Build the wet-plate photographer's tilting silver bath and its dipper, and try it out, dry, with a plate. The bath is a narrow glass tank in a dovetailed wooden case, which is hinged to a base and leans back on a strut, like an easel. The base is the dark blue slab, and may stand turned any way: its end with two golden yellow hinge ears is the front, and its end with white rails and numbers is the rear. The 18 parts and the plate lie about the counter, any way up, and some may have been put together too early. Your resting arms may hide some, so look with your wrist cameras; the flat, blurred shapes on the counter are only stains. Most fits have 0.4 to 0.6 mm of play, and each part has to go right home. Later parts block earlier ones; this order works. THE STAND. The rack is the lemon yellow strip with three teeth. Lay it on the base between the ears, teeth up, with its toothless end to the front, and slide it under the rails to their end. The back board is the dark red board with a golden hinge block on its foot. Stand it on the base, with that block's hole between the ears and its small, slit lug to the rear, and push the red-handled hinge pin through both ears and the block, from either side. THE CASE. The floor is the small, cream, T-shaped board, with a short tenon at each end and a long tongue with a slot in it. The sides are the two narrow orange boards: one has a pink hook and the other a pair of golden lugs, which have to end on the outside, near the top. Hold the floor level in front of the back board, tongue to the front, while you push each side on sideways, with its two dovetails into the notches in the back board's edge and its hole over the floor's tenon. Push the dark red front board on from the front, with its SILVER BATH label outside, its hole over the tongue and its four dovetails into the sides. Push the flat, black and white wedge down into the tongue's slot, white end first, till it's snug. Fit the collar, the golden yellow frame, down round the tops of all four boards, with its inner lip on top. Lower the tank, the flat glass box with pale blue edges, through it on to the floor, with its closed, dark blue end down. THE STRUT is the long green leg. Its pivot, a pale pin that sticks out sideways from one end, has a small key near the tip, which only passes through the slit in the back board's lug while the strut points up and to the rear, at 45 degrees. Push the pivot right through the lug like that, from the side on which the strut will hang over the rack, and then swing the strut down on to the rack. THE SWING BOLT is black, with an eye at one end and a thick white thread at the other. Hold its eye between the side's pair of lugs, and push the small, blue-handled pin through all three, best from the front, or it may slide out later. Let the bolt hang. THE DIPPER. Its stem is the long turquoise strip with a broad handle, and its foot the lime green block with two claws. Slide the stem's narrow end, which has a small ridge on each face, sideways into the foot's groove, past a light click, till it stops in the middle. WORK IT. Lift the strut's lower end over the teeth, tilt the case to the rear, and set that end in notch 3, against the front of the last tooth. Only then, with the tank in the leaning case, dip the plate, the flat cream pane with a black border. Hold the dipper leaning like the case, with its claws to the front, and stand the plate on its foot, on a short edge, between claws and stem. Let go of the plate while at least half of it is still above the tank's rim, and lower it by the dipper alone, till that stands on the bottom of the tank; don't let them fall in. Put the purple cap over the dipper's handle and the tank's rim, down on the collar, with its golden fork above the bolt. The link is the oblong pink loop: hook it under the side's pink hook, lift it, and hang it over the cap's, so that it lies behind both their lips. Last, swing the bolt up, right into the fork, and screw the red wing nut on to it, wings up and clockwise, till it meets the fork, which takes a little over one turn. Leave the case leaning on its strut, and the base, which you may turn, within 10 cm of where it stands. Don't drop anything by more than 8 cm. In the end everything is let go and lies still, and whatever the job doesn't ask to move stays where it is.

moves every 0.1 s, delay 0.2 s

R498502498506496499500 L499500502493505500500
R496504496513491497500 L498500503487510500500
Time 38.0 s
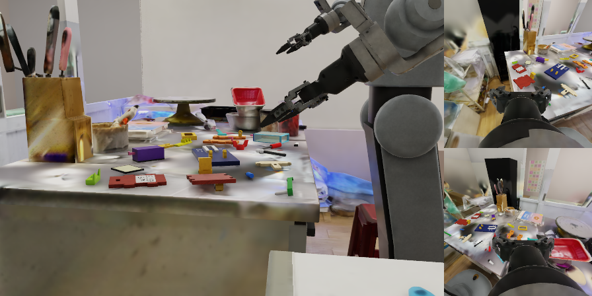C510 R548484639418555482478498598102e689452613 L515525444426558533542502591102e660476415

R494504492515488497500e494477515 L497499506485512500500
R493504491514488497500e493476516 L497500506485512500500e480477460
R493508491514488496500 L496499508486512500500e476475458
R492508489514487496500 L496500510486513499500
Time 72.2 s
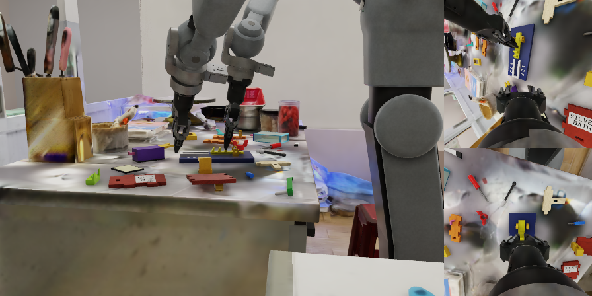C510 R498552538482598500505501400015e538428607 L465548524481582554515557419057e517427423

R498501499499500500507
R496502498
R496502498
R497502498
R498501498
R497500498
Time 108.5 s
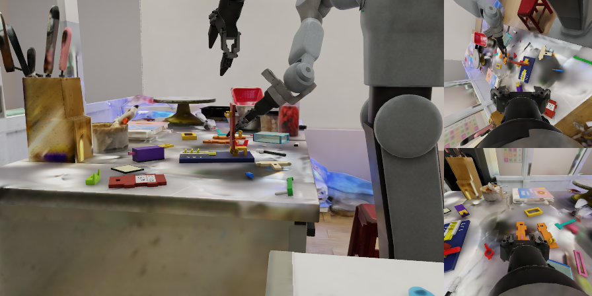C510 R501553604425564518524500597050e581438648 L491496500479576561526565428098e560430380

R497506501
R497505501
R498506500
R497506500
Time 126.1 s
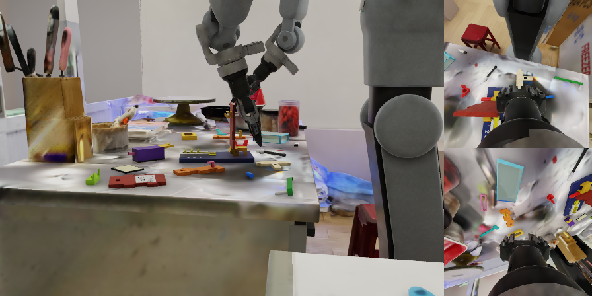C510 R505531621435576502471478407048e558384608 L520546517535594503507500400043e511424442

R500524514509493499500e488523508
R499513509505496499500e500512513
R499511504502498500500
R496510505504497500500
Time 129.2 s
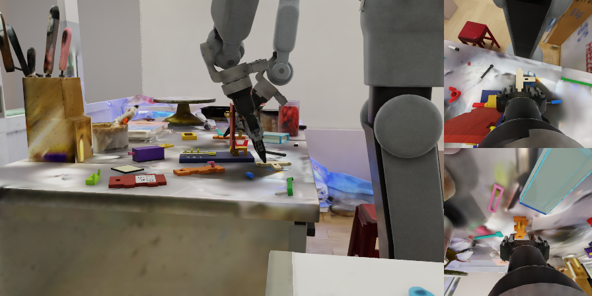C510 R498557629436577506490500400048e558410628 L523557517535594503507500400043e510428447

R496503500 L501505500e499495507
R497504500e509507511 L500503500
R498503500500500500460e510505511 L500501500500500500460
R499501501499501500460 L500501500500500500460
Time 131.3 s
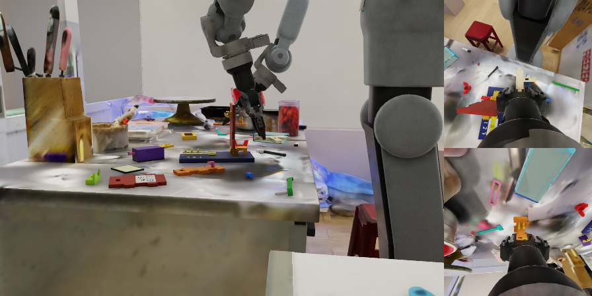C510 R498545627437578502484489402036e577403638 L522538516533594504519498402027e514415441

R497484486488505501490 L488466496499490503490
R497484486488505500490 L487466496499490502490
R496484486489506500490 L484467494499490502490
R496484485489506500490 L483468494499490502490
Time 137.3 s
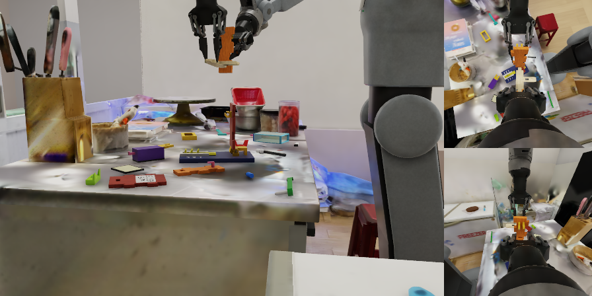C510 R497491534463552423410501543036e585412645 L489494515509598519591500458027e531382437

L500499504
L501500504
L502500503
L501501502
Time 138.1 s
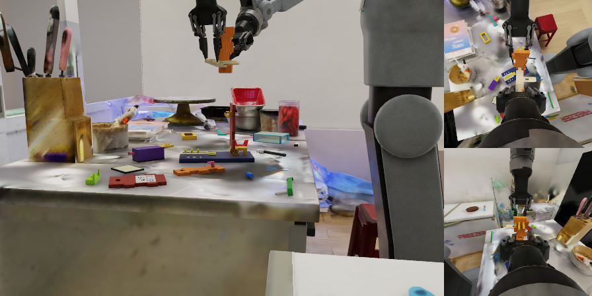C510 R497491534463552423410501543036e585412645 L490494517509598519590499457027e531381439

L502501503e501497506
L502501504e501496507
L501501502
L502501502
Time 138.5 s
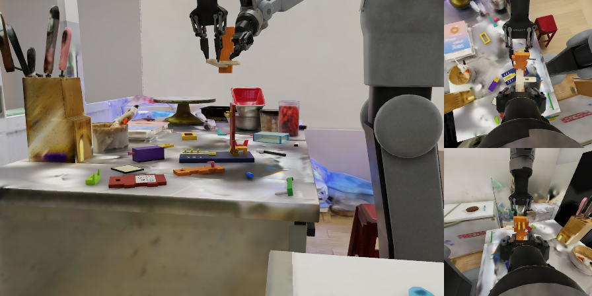C510 R497491534463552423410501543036e584412645 L490494519510598519590499457027e531381440

L502501503
L502501503
L502500502
hold
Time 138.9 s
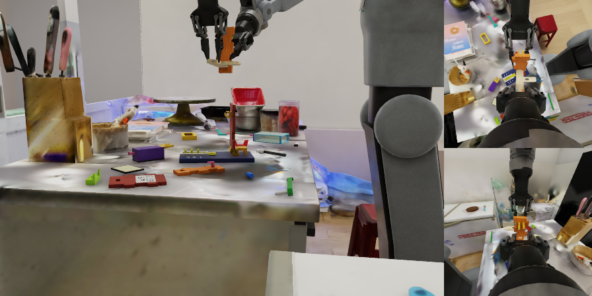C510 R497491534463552423410501543036e585412646 L491494520509598519590500457027e531380441

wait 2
R508509508500495500490 L501500500500500500514
R516519516500489500490 L500500500500500500511
R516523519500490499490 L498500500500500500509
R513523521500493500490
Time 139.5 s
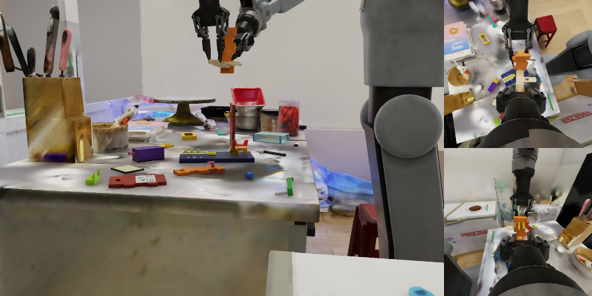C510 R500494537470552420406500535036e585413646 L492494520510598519590499457036e531380441

R516524522500493500490
R518526523500493499490
R517526522500494499490 L499494498
R517527522500494500490 L499487497
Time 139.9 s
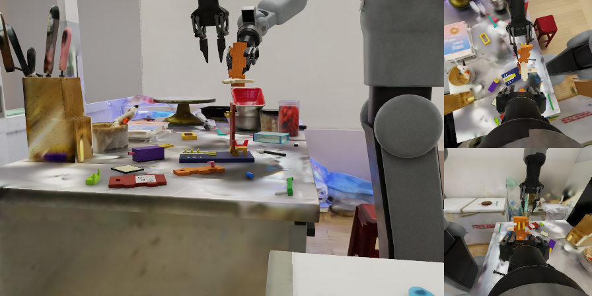C510 R507503545480551416403500524036e587417648 L491494520510598519590499457037e531380441

R517527522500494500490 L497483498
R515528521500494499490 L495485495500503503513
R514530520499493499490 L494488492499506504513
R513529518499493500490e494516500 L496490492498506503510
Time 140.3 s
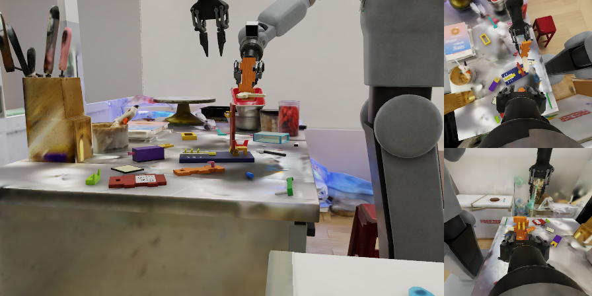C510 R514513553488550414401500514036e587422649 L490489518509598518589500455040e533379440

R510531516500493500490e489517498 L494506487496510505500
R507531514499492500490 L491520483495515508500
R503527509500494499490 L495531483495513506500
R499521504500496499490 L497534485495510504500
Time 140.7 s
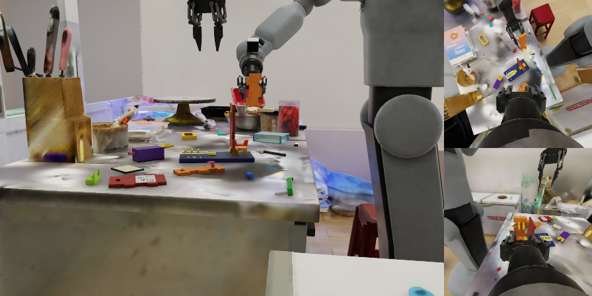C510 R519526560498548413400500502036e583428648 L486492513501599512580506440050e534378440

R498515501499495500490 L497535485496510503500
R496514500500496500490e489515496 L497535487496509503500
R495513498e492514497 L498536488496508503500
R495511497499498500490 L498536489496509502500
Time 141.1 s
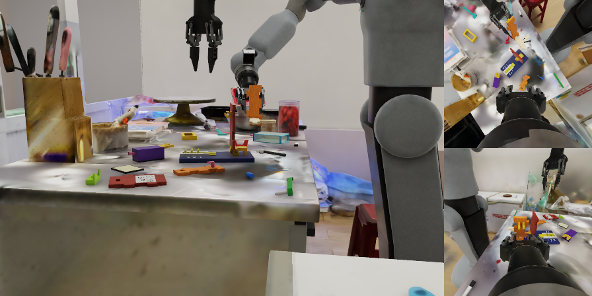C510 R518531561503548412400500496036e577432646 L483504508496600507572507431050e531380442

R497507498 L500522493498505501500
R495506497 L499522493498504501500e491511500
R493506494 L496528492497506503500
R492508492 L498537490496507502500
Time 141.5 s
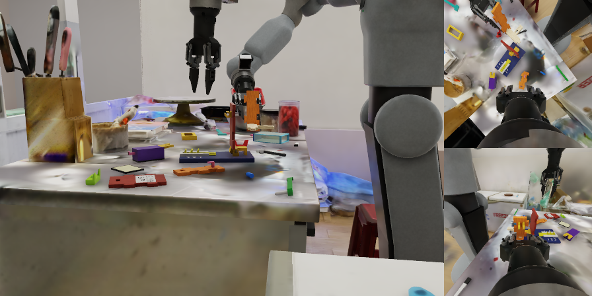C510 R516534560504547412400500495036e574435644 L482515505493600503564507423050e527384445

R495505495 L499522493497505501500
R495506496 L499522494498505501500
R492507495 L495529493497506502500e488518503
R492507493 L499535490496506501500e486522504
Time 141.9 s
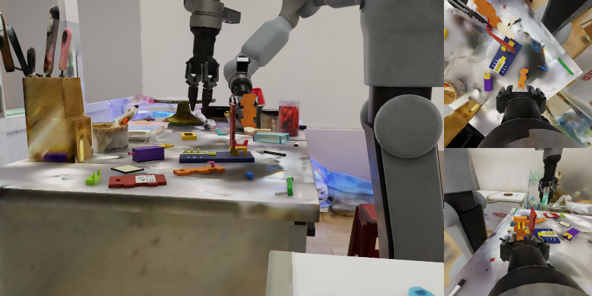C510 R514537558505547412400500495036e570437642 L480527502489599499556505417050e523390447

R495505495 L499522495498504501500
R498502497 L497516496498504501500
R499501498 L496517496497504502500
L498518495497504501500
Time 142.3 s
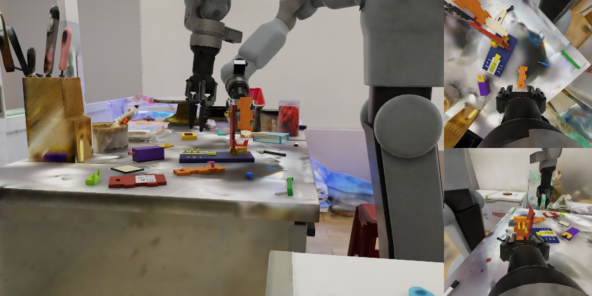C510 R512539557505547412400500494036e568438641 L479537500487599496549503413050e519396449

L498514496498503501500e494513498
L498511496499502501500e495513494
L499509498499501500500
L499506499499501500500
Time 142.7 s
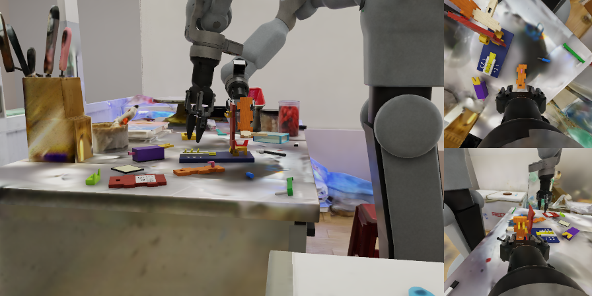C510 R512539556505547412400500494036e568438641 L479543498486599494545501411050e517399450

L498505500499502501500
L499505499
L500506498e497508495
L499506497499501500500e497509493
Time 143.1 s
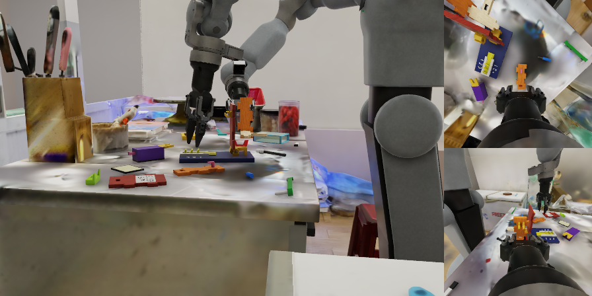C510 R512539556505547412400500494036e568438641 L478544498485599494544501410050e516401450

L499505498
L499502500
hold
hold
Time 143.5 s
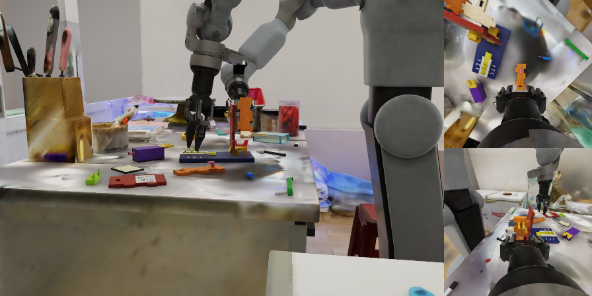C510 R512539556505547412400500494036e568438641 L478546497485599493543500410050e515404450

hold
L499510500
L498518499
L499515498
L498512498
L497512499e496513497
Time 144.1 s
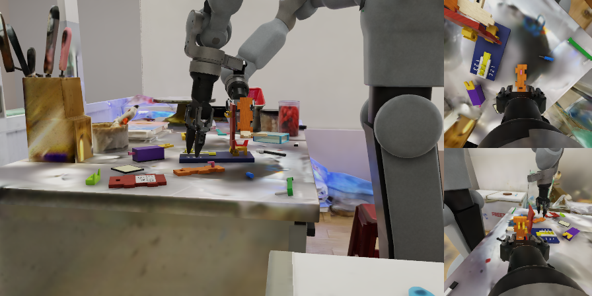C510 R512539556505547412400500494036e568438641 L478551497485599493543500410050e514407450

L499513498e496514496
L499507500
L498505500
L498505500
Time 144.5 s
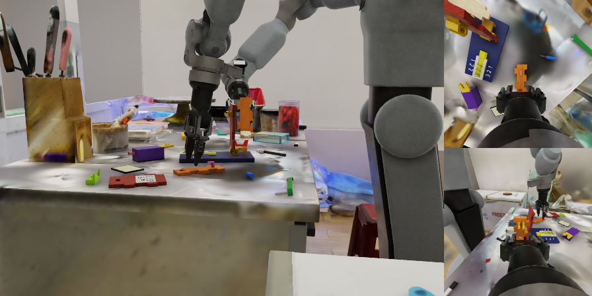C510 R512539556505547412400500494036e568438641 L477556497485599493543500410050e513411450

L499507499
L498506499
L498506499e498508496
L498506499e498509495
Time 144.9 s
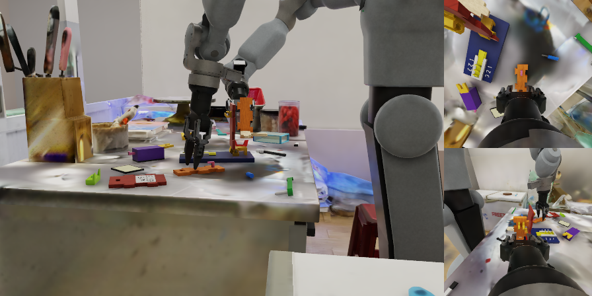C510 R512539556505547412400500494036e568438641 L477558497485599493543500409050e512414450

L500505499
L499502499500500501460
L499500499500500501460
L500500499500500500460
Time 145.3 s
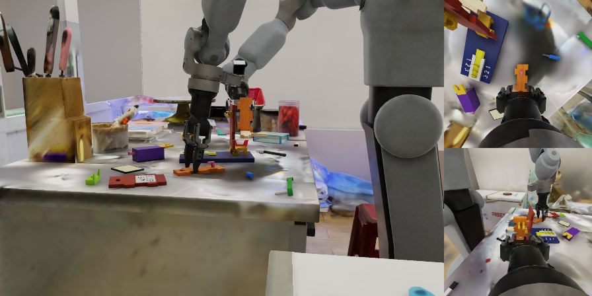C510 R512539556505547412400500494036e568438641 L476559497484599493542500409040e512416449

L501500499500500500464
L501500500500500500464
L501500500500500500464
hold
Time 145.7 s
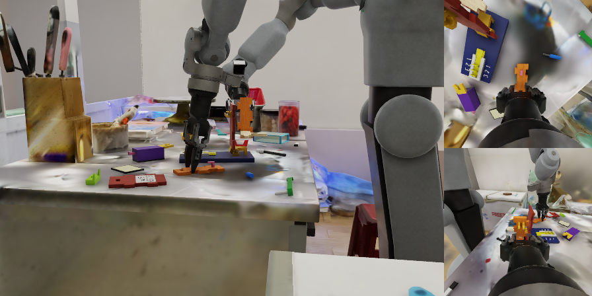C510 R512539556505547412400500494036e568438641 L477559497484599493542500409036e512414448

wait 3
L499492500
L499484500
L500473500
L502467501
L503473504508496500490
L506483506514492500490
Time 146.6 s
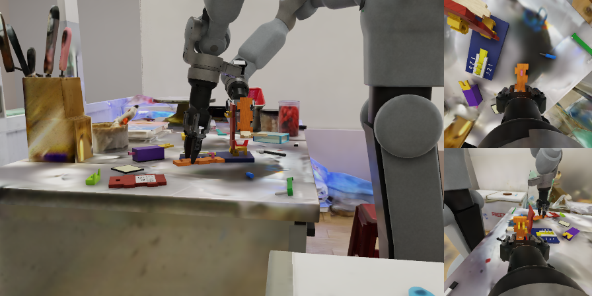C510 R512539556505547412400500494036e568438641 L476550496484598493543500410036e514410444

L510489503515490499490
L512489507516490499490
L512489506516490499490e516509455
L514490506516490498490
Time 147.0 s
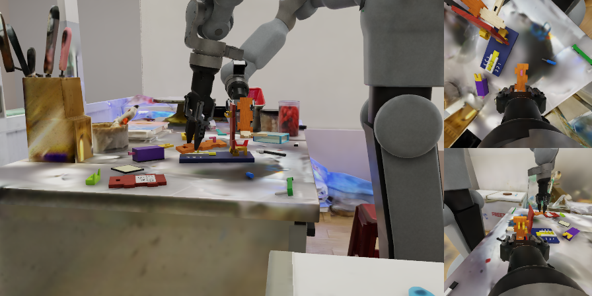C510 R512539556505547412400500494036e568438641 L479544499484598512555519418036e519408429

L515491507516490497490
L516492507515491497490
L517493507516491496490
L518493508516491495490
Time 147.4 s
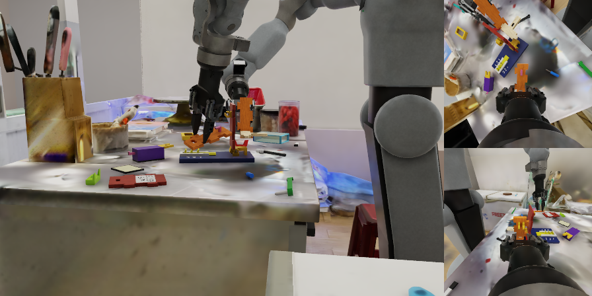C510 R512539556505547412400500494036e568438641 L484539501483593534568536436036e527414411

L518495507515491495490
L518494509516492495490
L519495509516493494490
L518496508516492493490
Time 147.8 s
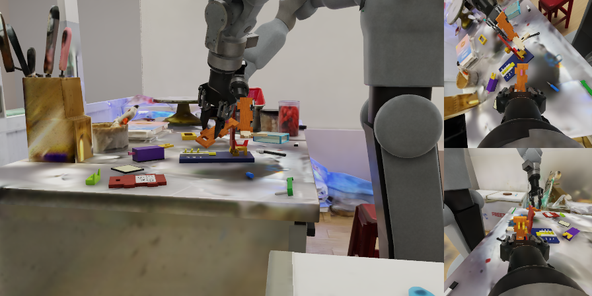C510 R512539556505547412400500494036e568438641 L490537504484585550577543452036e535419400

L518496509516492493490
L517497508515493492490
L517497509515494492490
L514498508515494492490
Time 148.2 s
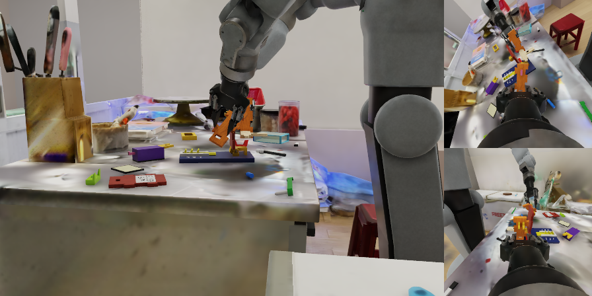C510 R512539556505547412400500494036e568438641 L498535508486571569587542474036e543427391

L515500508515494491490
L512500507515494491490
L511501507515495490490
L510502507515495490490
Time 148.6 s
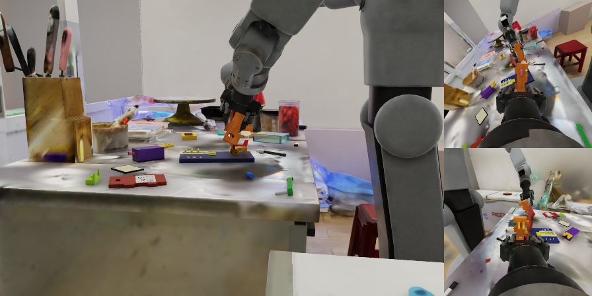C510 R512539556505547412400500494036e568438641 L505534512489556582593534490036e545432388

L508503507514495490490
L508504508514496489490
L505504509514497489490e479509516
L503505508514498490490e476510520
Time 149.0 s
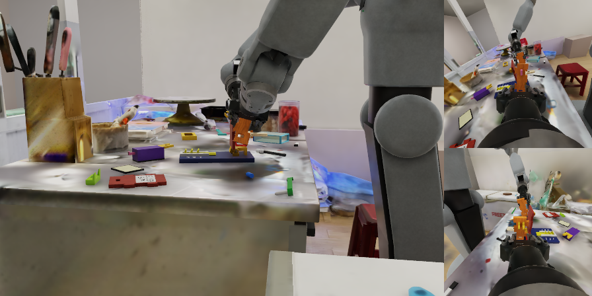C510 R512539556505547412400500494036e568438641 L509534515490540591598521501036e543437390

L502507507514499490490
L502510506513499488490
L497510508508499492490
L493509508504499497490
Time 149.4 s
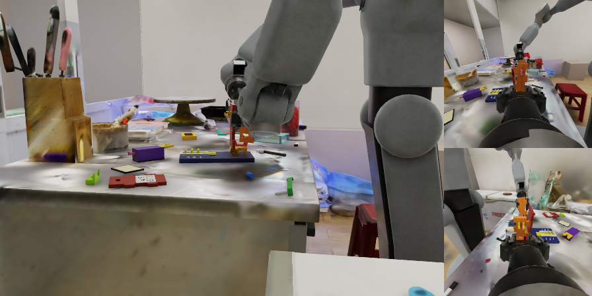C510 R512539556505547412400500494036e568438641 L511536519494521597600503506036e536442397

L494505507503500499490
L496505505
L495503505
L496502506
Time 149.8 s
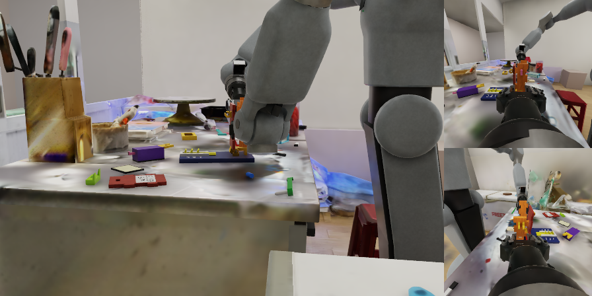C510 R512539556505547412400500494036e568438641 L509539522494518598600500506036e532448401

L496503505
L496504504
L497504503
L498502502
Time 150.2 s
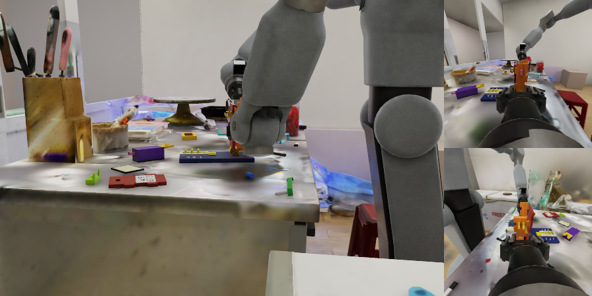C510 R512539556505547412400500494036e568438641 L508540524494518598600500506036e531449403

hold
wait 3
L501501503
L502503505
L502502505
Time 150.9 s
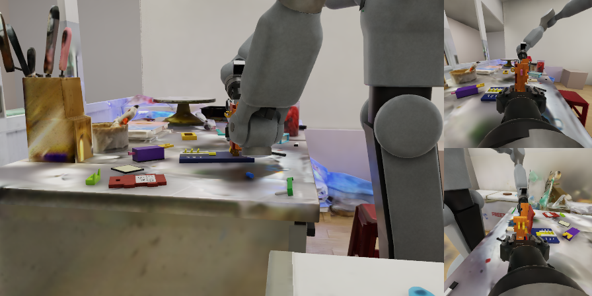C510 R512539556505547412400500494036e568438641 L507540525494518598600500507036e530449404

L502501504
L501500503
L501500503
L500500502
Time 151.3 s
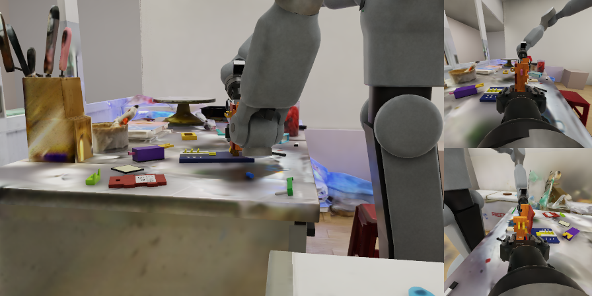C510 R512539556505547412400500494036e568438641 L508541527494518598600500507036e529449405

L500500502
L499500503500500500490
L499501504
L500500504498500500490
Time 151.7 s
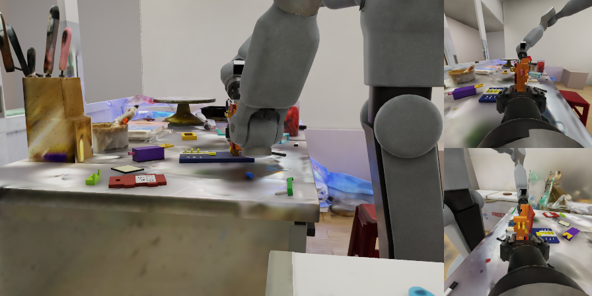C510 R512539556505547412400500494036e568438641 L508541528494518598600500506036e528449406

L500501503
L501498502
L501498502
L501499502
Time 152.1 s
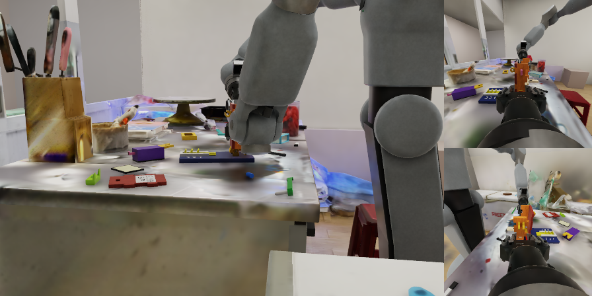C510 R512539556505547412400500494036e568438641 L507541529494520598600500507036e527448407

Le497496503
Le497496502
hold
hold
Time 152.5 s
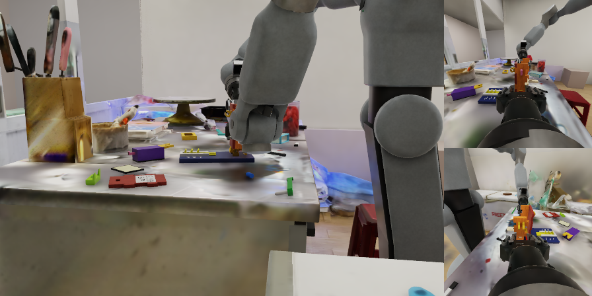C510 R512539556505547412400500494036e568439641 L507541529494520598600500507036e527448407

hold
R496503500499498500490
R493507499497495501490
R494506499498497501490
R494507500499498500490
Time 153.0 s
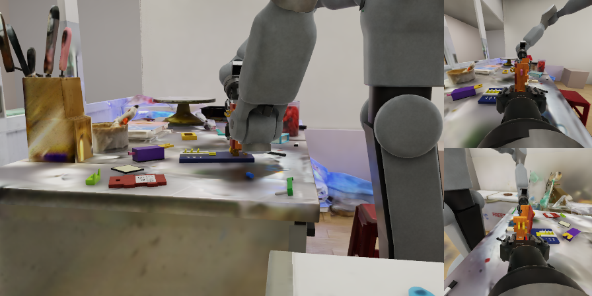C510 R511539556508545411400499491036e566440639 L507541529494520598600500507036e527448407

R494505500498497500490
R494506499498497500490
R496504500
R497502499
